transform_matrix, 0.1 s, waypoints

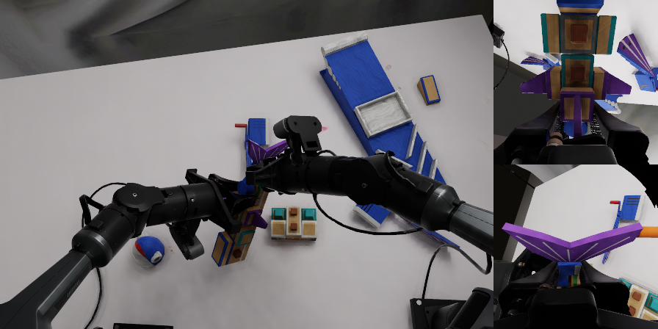R 271 19 213, 39 68 -62, 26 -73 -64, 25. L 244 52 178, 24 -76 -60, 79 51 -33, 31. Camera -4 -1 843, 42 6 -91, -8 -99 -10
right matrix: 0.883 0.261 0.391 0.271 -0.087 -0.726 0.682 0.019 0.461 -0.636 -0.618 0.213; gripper: 0.025
left matrix: -0.556 0.795 0.242 0.244 0.396 0.510 -0.764 0.052 -0.731 -0.329 -0.598 0.178; gripper: 0.031

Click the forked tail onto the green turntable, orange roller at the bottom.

right matrix: 0.888 0.254 0.384 0.276 -0.064 -0.758 0.649 0.009 0.456 -0.601 -0.657 0.200; gripper: 0.000
left matrix: -0.555 0.795 0.244 0.246 0.394 0.509 -0.765 0.055 -0.733 -0.328 -0.596 0.182; gripper: 0.000
